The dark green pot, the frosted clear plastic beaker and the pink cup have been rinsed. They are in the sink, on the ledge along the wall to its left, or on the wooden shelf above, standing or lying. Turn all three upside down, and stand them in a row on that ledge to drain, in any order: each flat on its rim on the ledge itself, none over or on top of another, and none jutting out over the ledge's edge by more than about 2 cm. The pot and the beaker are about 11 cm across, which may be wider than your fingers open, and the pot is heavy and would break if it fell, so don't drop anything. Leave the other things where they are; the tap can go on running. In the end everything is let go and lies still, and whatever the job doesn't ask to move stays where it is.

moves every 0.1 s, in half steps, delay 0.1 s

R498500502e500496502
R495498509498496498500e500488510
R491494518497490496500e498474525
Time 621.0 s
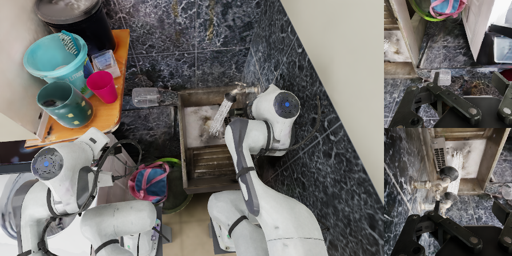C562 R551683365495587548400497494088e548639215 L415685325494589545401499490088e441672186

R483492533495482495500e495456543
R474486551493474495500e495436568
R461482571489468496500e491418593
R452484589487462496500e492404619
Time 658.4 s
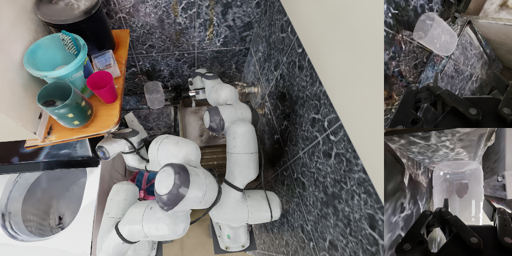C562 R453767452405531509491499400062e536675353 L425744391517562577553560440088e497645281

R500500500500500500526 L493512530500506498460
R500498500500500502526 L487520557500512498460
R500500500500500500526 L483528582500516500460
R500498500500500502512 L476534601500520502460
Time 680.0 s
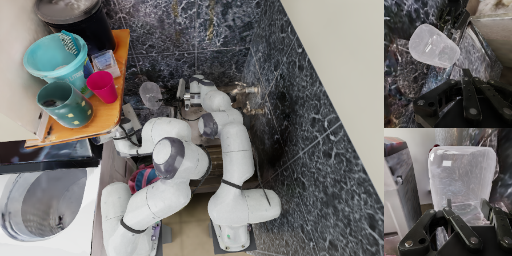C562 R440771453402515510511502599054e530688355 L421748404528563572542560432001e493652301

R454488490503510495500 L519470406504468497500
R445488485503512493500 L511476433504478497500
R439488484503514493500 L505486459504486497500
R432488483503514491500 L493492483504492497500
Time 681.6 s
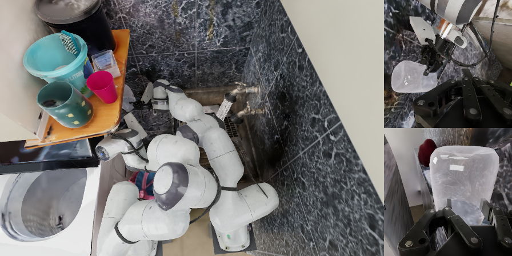C562 R395770447406523523524501597054e506693347 L424744390517561577553560440001e497645281

R457504509 L503500504
R467504512 L503500504
R474504513504504497500 L503500504
R478504512503502495500
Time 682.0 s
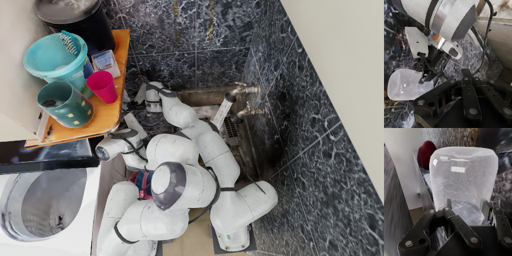C562 R386769447406523525526502596054e500701343 L424744391517561577553560441001e496644281

R483504509503502495500
R487504508503500495500
R489504508503500495500 Le492490501
R491504508503500493500 Le490488502
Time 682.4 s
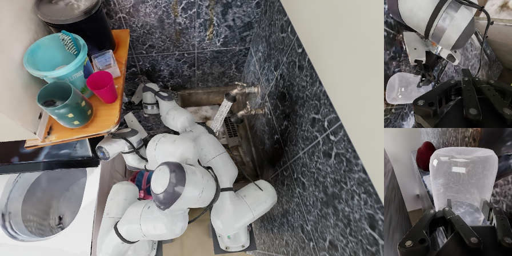C562 R382769447406522526527502596054e498705341 L424744391517561577553560441001e495643281

R489506508503500493500
R491506508503500493500
R495506507503500495500
R501506508505500495500
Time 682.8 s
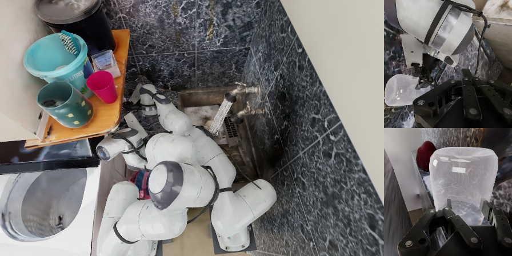C562 R380769447406523526527503596054e496710339 L425744391517561577553560441001e494642281

R508506509505500495500
R512504510503500495500
R512504510503500495500
R510502511
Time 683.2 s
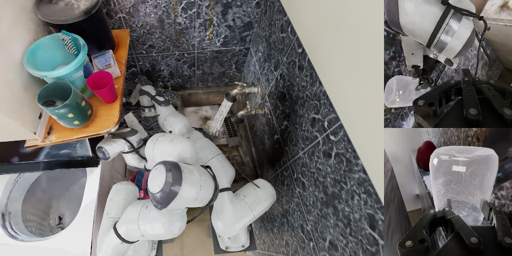C562 R379770447406523526527501596054e495712338 L425744391517561577553560441001e494642281

R510502509
R507502507
R505502503
R504502501
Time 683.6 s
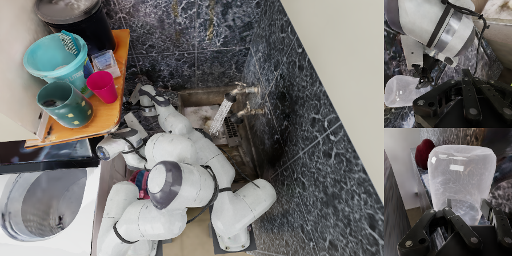C562 R380770448407524526527500596054e496713338 L424744391517561577553560441001e494642281

hold
hold
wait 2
L502488502502500498500e495492493
L510462509510494488500e478470475
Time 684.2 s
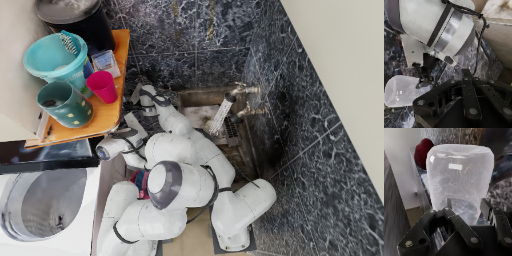C562 R381770448407524527527500596054e496713338 L424744391517561577553560441001e494641281

L516430511520484474500e449438450
L525412506525474457500e412404425
L525422490525462441500e374382416
L520466464516454428500e339376424
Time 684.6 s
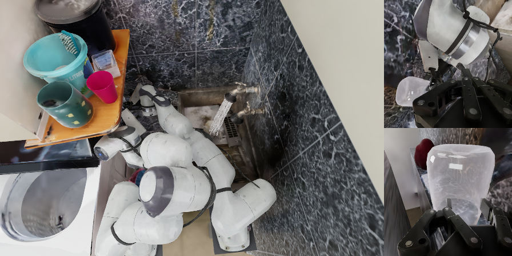C562 R381770448407524526527501596054e496713338 L424732394516552584562561451001e488635276

L514522441503452422500e321384447
R498496500 L512568427491454424500e320406477
R498494500 L512588429483460436500e342432502
R498494500 L513578445484472454500e384458511
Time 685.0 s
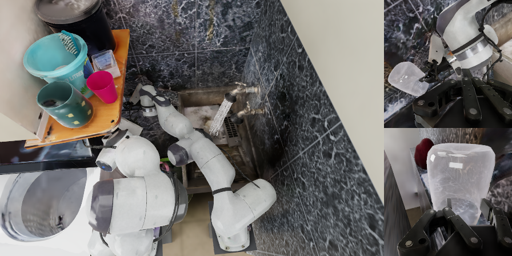C562 R381771448407524526527500596054e496713338 L424732387512544589588536470001e468621268

R498496500 L513550469491484473500e435478511
L512520488498490486500
L510502496501494494500
L510492498
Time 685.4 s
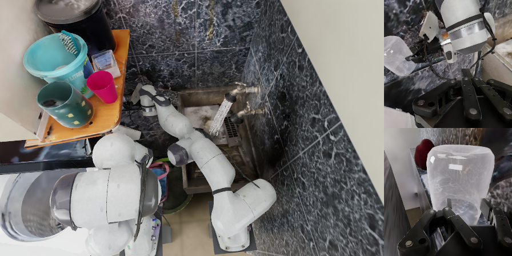C562 R381770448407524527527500596054e496713338 L425741382512549586595520476001e454616270

L508490501
L508490501
L508490499
L504490499
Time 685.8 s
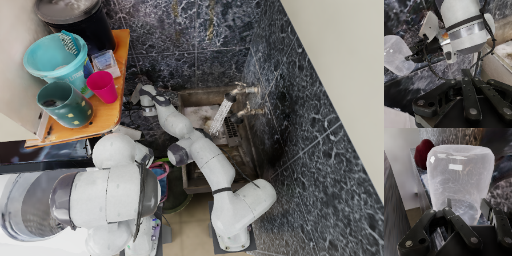C562 R381770448407524526527500596054e496713338 L426741382511548587595519477001e454616270

L500492498
L495492497
L495494497
L497496496
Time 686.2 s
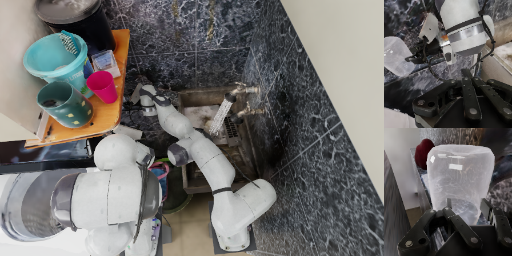C562 R381770448407524526527500596054e496713338 L426740382511548587595520477001e455616269

hold
hold
hold
hold
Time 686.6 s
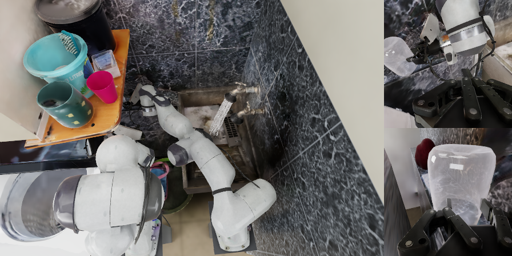C562 R380770448407524526527500596054e496713338 L426739382510548587595520478001e456616268

hold
hold
R521492494
R539488489
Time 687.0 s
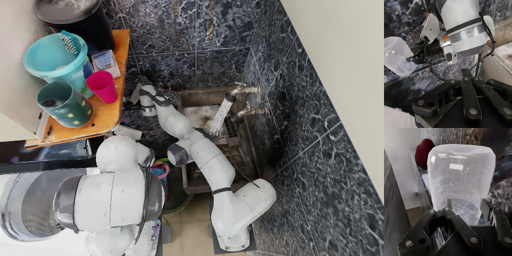C562 R380770448407524526527500596054e496712338 L426739382510548587595520478001e456616268

R543486489e536378545
R548476484
R543470477
R538470471
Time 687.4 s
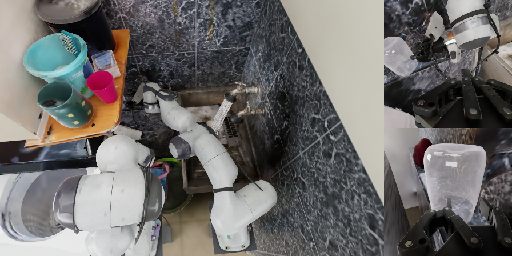C562 R386769449407524527528500596054e499704342 L426739382510548587595520478001e456616268

R531476468
R527480469
R524482472
R522482474
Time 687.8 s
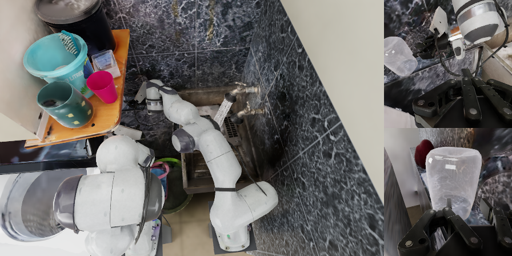C562 R390767448407525526527500596054e502694345 L426739382510548587595520478001e456616268

R522480476
R521478478
R517480479
R511482480
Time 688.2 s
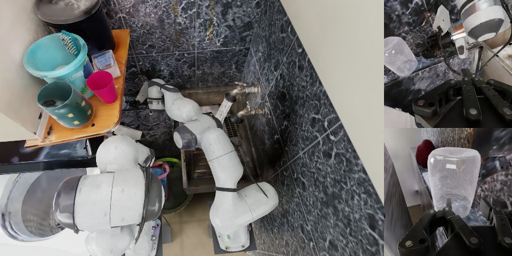C562 R392766447407526526527500596054e504690346 L426739382510548587595520478001e456616268

R507486481
R503486483
R503488483
R504490485
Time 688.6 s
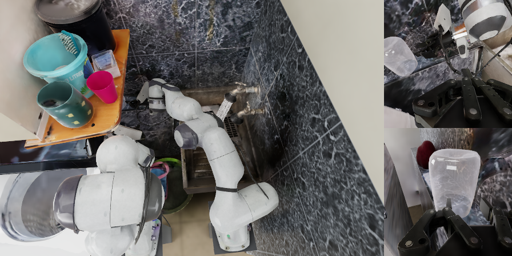C562 R393764446407524526527501596054e506687346 L426739382510548587595520478001e456616268

R506498487
R504504489
R503508493
R499506496
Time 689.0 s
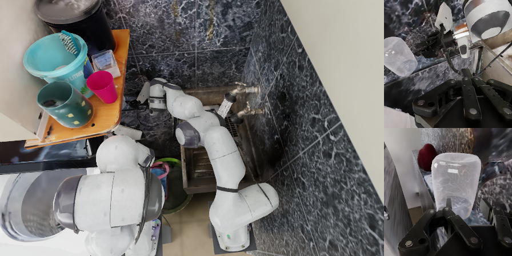C562 R394764444407524526527500596054e507685347 L426739382510547587595520478001e456616268

R498504500
R496502503
R497500505
R497500505
R499490506504498499500e498502500
R502464514512494500500e504490501
R508424523526486498500e512472502
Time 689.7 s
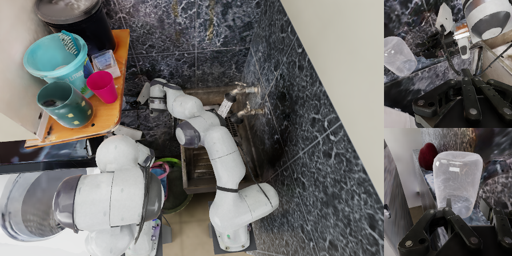C562 R393763444406524526527500596054e507684347 L426739382511548587595520478001e456616269

R517378532544478497500e525450502
R530336534560468492500e539428502
R545304527573460488500e550408498
R563284512584454484500e561390492
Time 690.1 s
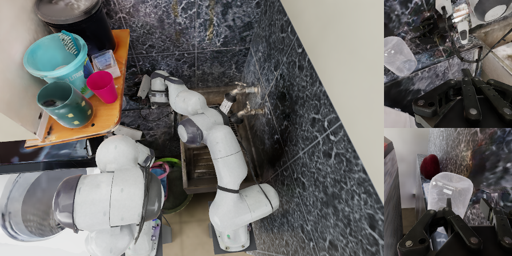C562 R395745449404518521517478596054e511677347 L426739382511548587595520478001e456616269

R582278490594448478500e570374482
R600284467601442471500e576364469
R621298445604438464500e580358454
R640320428604436456500e581356438
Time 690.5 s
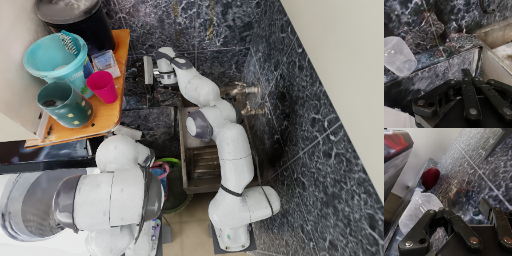C562 R406709451402519505491434574054e520661345 L426739382511548587595520478001e456616269

R660346414603436448500e578356422
R681374405598436443500e574362409
R698400400593438436500e568368395
R716424397584440431500e560380385
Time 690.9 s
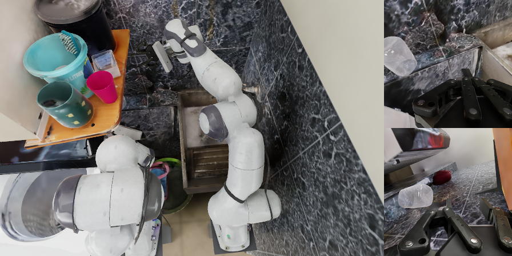C562 R429681440410542489457412522054e531642335 L426739382511548587595520478001e456616269

R728444399573444427500e550392376
R735456400562448425500e540404374
R736464406552454424500e528420374
R726468411542460426500e518432379
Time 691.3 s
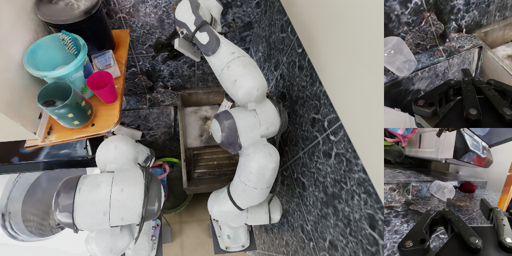C562 R461669425434574486431433473054e539627319 L426739382511548587595520477001e456616269

R713470418533468432500e510446389
R694470425524474437500e504458400
R668474435517482446500e498468415
R636478451513488455500e497478434
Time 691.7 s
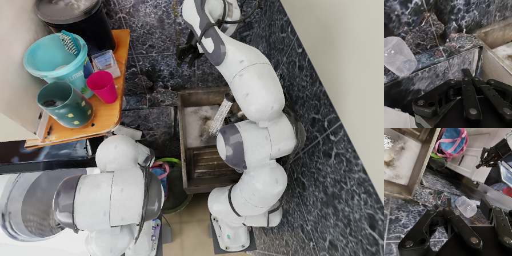C562 R491663412462592490422462450054e541618304 L426739382511548587595520478001e456616269

R599486471509494468500e497486456
R563494489507498479500e498492474
R541500501506502485500
R532502509504502487500
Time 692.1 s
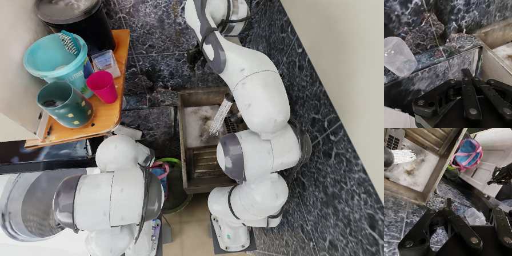C562 R503661405475596491421474444054e541616297 L426739382511548587595520478001e456616269

R528500511504504489500
R526496512504504489500
R526496512505504491500
R520494511505504493500
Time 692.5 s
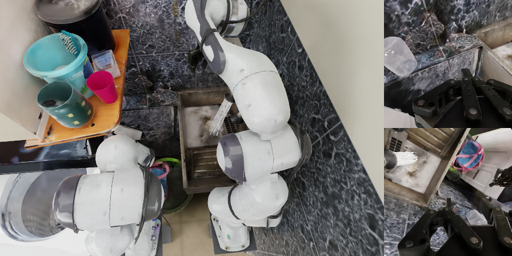C562 R504662405477597491421475444054e541616296 L426739382511548587595520478001e456616269

R512492510505502495500
R503492508
R497494507
R495498505
